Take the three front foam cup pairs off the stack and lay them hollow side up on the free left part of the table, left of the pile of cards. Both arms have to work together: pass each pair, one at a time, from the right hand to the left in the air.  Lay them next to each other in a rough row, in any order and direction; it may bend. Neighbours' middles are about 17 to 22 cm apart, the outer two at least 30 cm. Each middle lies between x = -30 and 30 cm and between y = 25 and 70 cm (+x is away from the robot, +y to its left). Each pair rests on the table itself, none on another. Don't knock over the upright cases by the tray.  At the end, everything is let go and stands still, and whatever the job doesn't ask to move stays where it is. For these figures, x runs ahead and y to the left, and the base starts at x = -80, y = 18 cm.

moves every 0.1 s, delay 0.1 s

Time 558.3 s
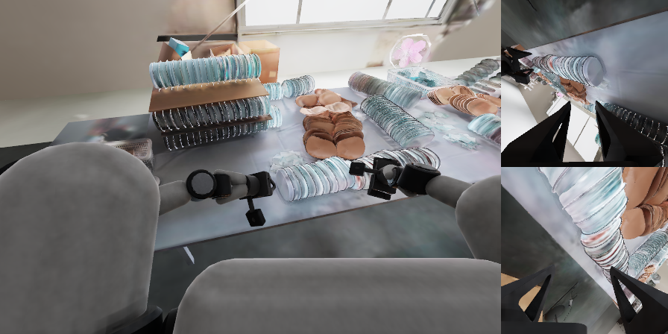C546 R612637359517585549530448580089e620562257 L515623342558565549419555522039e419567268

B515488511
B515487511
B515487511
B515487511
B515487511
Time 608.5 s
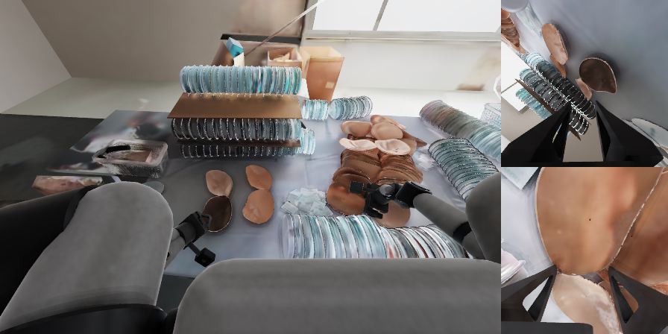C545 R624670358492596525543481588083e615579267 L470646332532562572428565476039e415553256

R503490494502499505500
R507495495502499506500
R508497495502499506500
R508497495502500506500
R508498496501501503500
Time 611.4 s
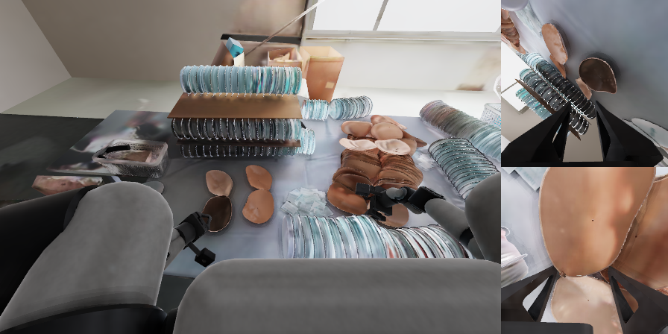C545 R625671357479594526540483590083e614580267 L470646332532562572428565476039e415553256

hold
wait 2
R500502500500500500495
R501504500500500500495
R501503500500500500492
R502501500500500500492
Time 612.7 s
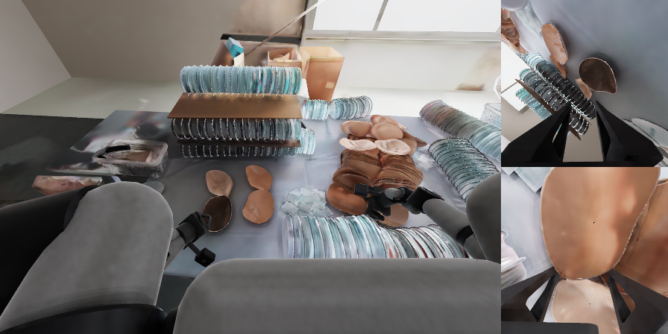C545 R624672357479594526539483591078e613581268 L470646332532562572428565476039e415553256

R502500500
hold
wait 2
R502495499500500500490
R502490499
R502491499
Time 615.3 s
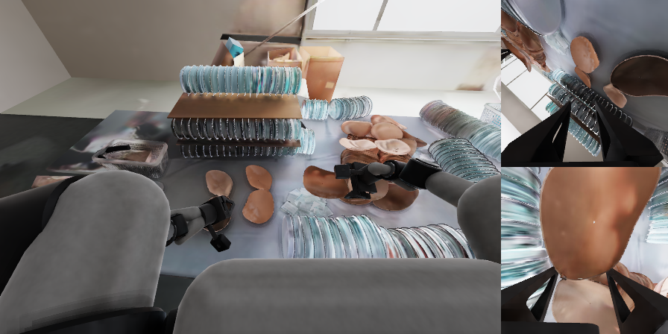C545 R591639360472592528503471596077e624565262 L491636340549559564422562503039e417556260

R460495513508477499490 L530487512503510501500e507507514
R465496514508477499490 L529487512503510501500
R467496514507477499490 L529487512503510501500
R468496514507477499490 L527488512503509501500
R468495515508477499490 L525489511503508501500
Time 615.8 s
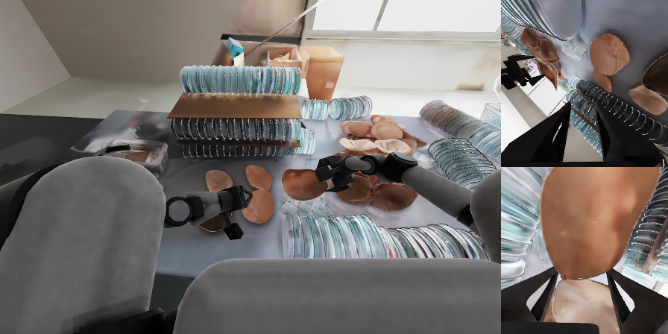C545 R571637366461588526464459584077e618572269 L506629345560557556423561520039e420561266

R468496514508477499490 L523491509502507501500
R469496513507478499490 L519492508502506501500
R471496513507480499490 L517492507502506500500
R476495512506484500490 L514494506502505500500
R479495510505488500490 L514494506501505500500
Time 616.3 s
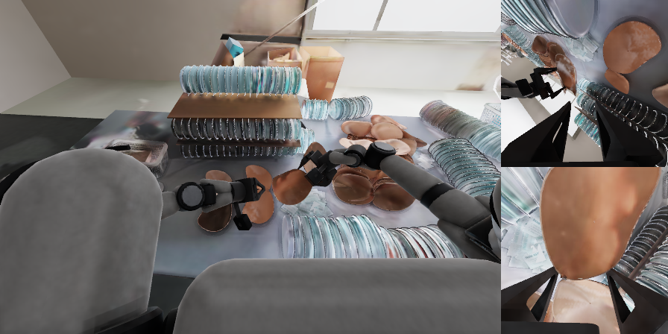C545 R558637371455587519435453559077e609575280 L516626348565557551425558531039e423564271

R487495507504493500490 L509495503501503500500
R493496503502497501490 L504496502
R498499501 L502499500
R499499501 L502499499
R498498501 L502499499
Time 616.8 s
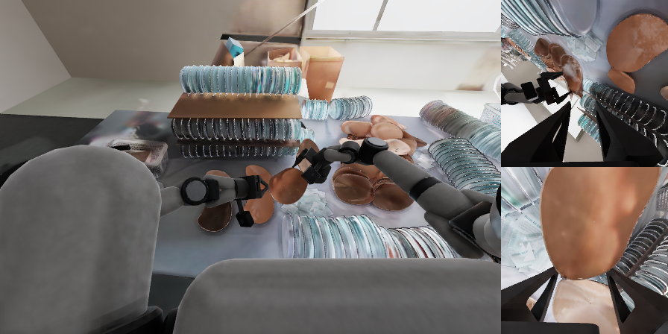C545 R555637373453587518430451553077e605575284 L518625349566557549425557534039e425565273

R498499501
R498499501
hold
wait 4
L508506505499500499500
L513511509
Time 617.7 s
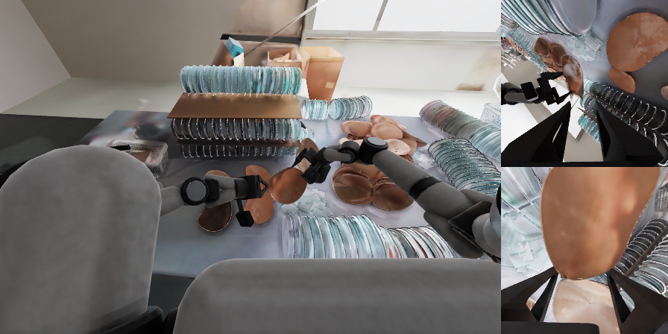C545 R554636373453586519430451552077e605575284 L519625350566556550425557534039e425566273

L514512509
L508506504
L506505504
L505508504
L506507505499500500500
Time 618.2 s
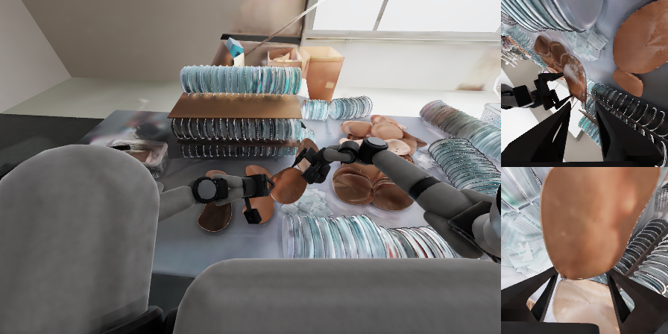C545 R554636373453586519430451552077e605575284 L524628354567555550426558534039e429571276

L505506504
L504506503
L504507503
L504507503
L504505502
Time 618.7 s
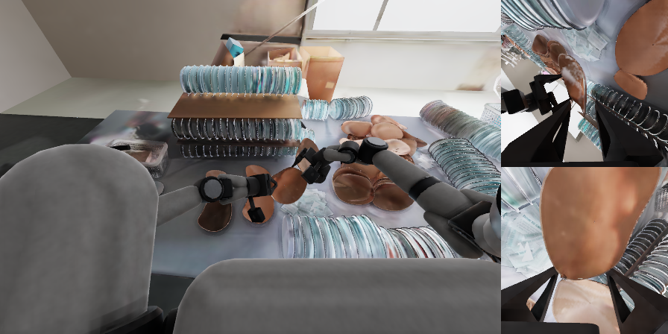C545 R554636373453586519430451552077e605575284 L527631356567555550426559534039e432574278

L502503500499500500460
L499503500499500500460
L498503499499500501476
L500501498
L500502498
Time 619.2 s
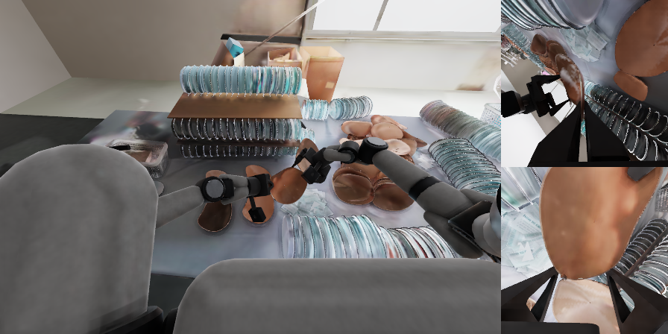C545 R554636373453586519430451552077e605575284 L527632357567555550426559533004e433575278

L500502498
L500502498
hold
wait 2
R501500500500500500514
R501500500500501500513
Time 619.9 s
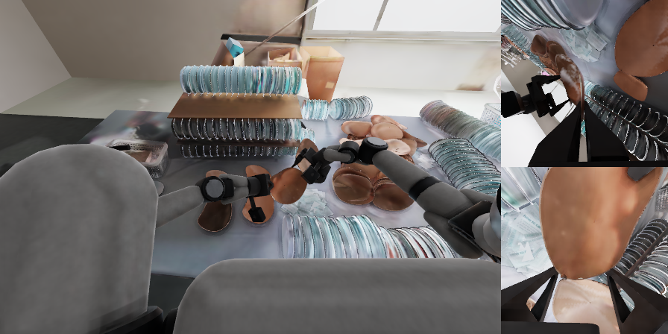C545 R554637373453586519430451552079e605575284 L527632357567556549426559534004e433575278

R500500500500501500510
hold
hold
hold
hold
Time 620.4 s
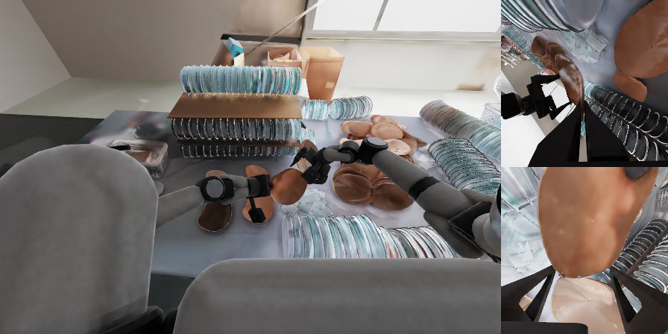C545 R554636373453586519430451552088e606575284 L527632356567556549426558533004e433575278

R504490499
R508480498
R511475496 L483501500500496499496
R513472497 L466502500499492499496
R515475497 L447507499497488499496
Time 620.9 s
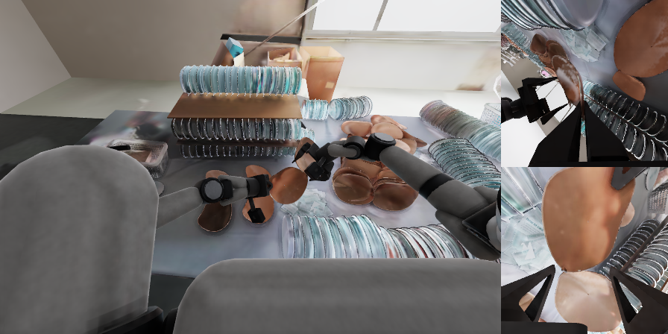C545 R555629372451585519431449552089e609572283 L524632356566556551426559531004e432574276

R516480498 L439507499498486499496
R511491498 L437507497498486499496
R507498500 L437507496497486498496
R503501499 L436506498498486498496
R503500499 L436506498498486499496
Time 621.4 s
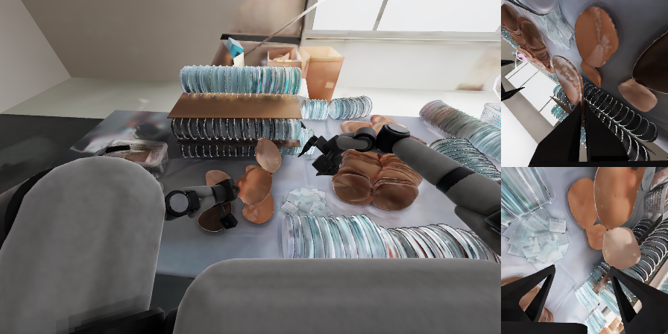C545 R559622371452585519431449552089e612568281 L494636356552557563422562508004e421565267

R503501500 L436506497498486499496
R504501499 L435506497498486499496
R502500500 L434506498498486499496
R502500500 L435505498498486499496
L436506499499486499496
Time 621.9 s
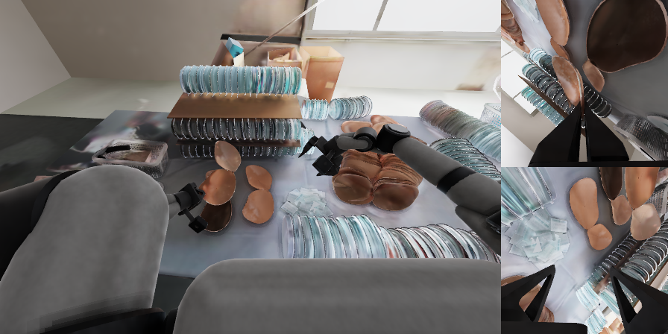C545 R559622371452586519431450552089e613568281 L459640355535560572425564482004e416555261

L436508499499486499496
L441519498498487499496
L446527498499488499496
L464537499499491498496
L482545498499495497496
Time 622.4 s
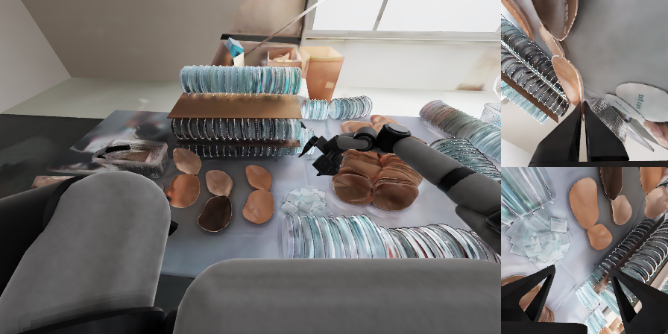C545 R559622371452586519430450552089e613568281 L430649355518562576431563465004e416556260

L494540499500498497496e513545496
L498532500501498498496e513538495
L500525499
L501519499
L499506503
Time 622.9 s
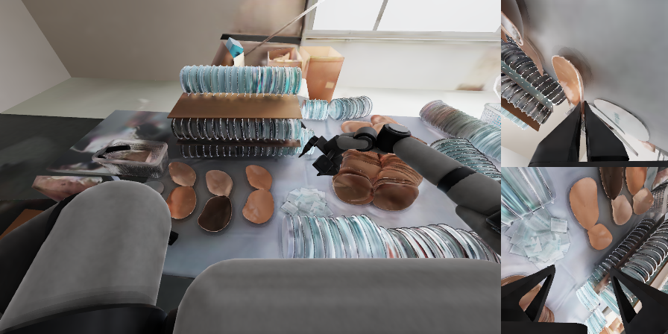C545 R559622371453586519430450552089e613568281 L425667354515563576434564460004e422573260

L501501502
hold
hold
hold
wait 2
L500500501500500500536
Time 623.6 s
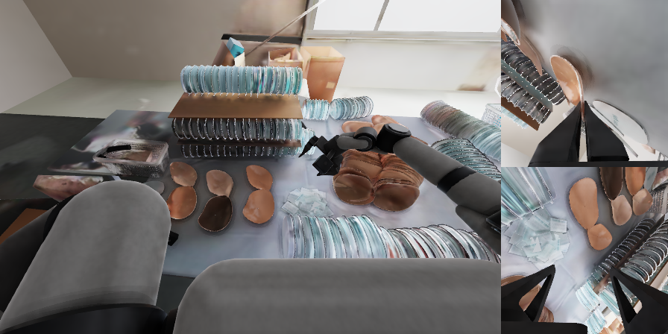C545 R559622371453586519431450552089e613568281 L425668354516562577434564461004e423575260

L500501500500500499536
L500500500500500500527
L499499501500499500507
L499498501
hold
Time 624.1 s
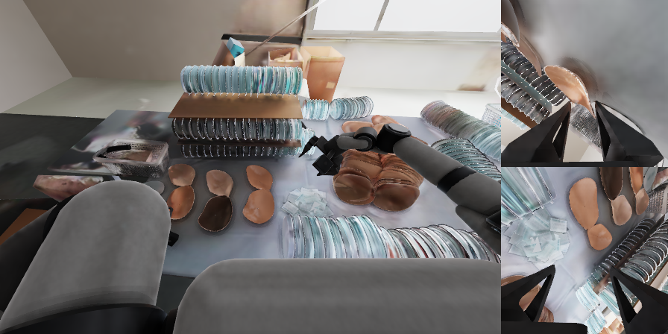C545 R559622371453586519431450552089e613568281 L425668354516563576434564461039e422575260

hold
L496491489
L494482477
L491479470
L491482467
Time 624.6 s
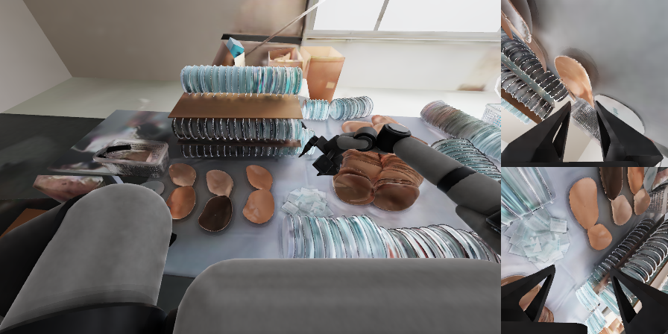C545 R559622371453586519431450552089e613568281 L424662348515562577435565460039e419568258

L496489480
L498496493
hold
hold
hold
hold
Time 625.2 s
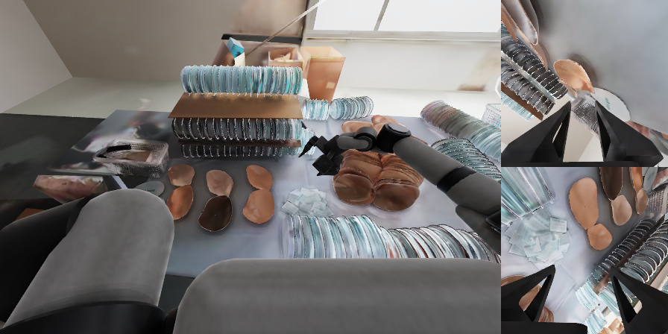C545 R559622371453586519431450552089e613568281 L422659343515563576434564460039e416561256

hold
hold
hold
hold
hold
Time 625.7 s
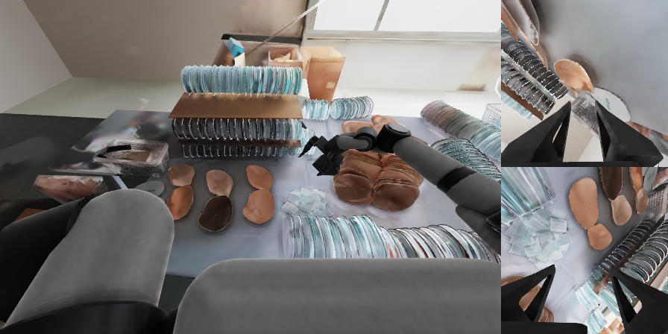C545 R559622371453586519431450552089e613568281 L423659343515563577434564460039e416561256

hold
hold
hold
hold
hold
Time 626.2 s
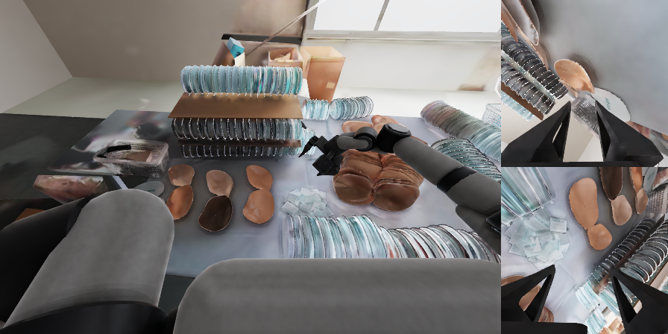C545 R559622371453586519431450552089e613568281 L423659343515563577434564460039e416561256

done
